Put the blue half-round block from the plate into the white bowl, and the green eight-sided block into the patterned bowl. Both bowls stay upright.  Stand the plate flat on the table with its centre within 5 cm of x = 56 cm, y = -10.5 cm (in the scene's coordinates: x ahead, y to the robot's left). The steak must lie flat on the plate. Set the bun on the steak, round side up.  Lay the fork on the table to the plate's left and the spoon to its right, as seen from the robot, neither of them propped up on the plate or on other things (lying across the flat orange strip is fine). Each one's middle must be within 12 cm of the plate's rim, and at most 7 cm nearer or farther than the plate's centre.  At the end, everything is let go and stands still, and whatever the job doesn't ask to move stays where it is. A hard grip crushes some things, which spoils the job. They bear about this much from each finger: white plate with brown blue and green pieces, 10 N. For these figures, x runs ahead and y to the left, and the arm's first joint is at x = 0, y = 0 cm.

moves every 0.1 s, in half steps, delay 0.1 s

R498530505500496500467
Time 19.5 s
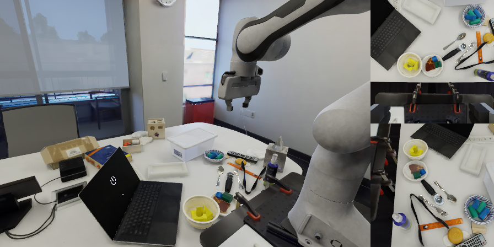C520 R550546417500600499579501561079e620460327

R495558510497492499467
R495560510497492499484
R497582514495488498506
R494594517495486498500
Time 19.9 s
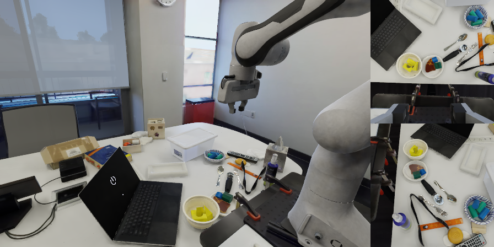C520 R550550418500600499577501563043e619459329

R493606520495484498500
R494592517495488498500
R493596516494488496500
R492598518496486495500
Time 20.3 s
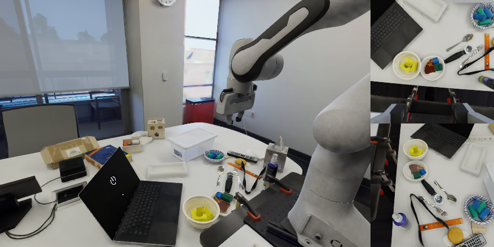C520 R549564421500600497573502568045e612455339

R490604519497484497500
R493590516497486497500
R495596515496486495500
R494598517496484495500
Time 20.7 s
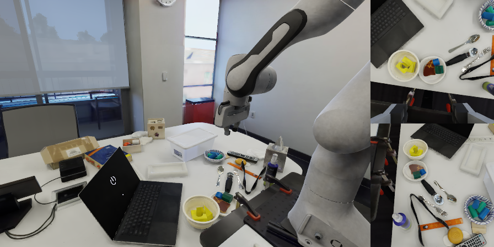C520 R548574423501600496569502572045e605453348

R493606520496484495500
R494590517496486495500
R492594518494486496500
R489596521495486498500
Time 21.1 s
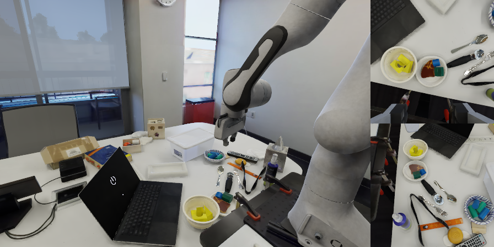C520 R548586424502600495564502576045e596453360

R488604524497484497500
R489590521495488498500
R488596520495490498500
R487600522495490498500
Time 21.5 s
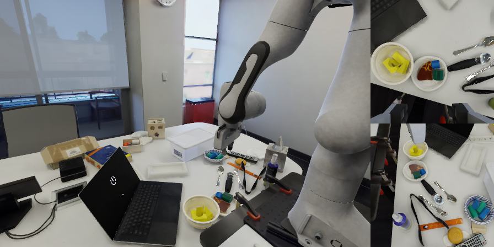C520 R548598426504600495559502581045e586456372

R485608523495488498500
R486594518495490498500
R485600517495490498500
R487604516497490499500
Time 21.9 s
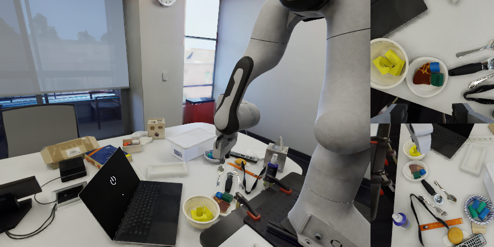C520 R547611429506600493553503585045e576463384

R489610517497490499500
R493596516496494500500
R494600513496496501500
R494600513
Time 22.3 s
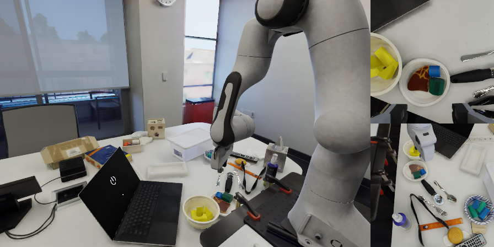C520 R546622430507600493549503587045e568471393

R495600510
R497594508498498501500
R498584505
R495572504
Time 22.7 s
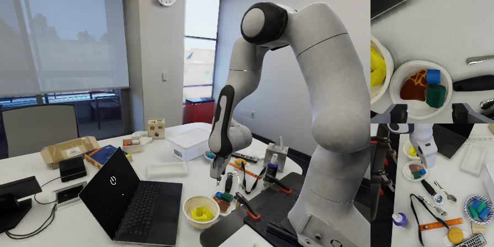C520 R546633431507599492548503588045e563480402

R495560504
R495550504
R497542503
R497538503
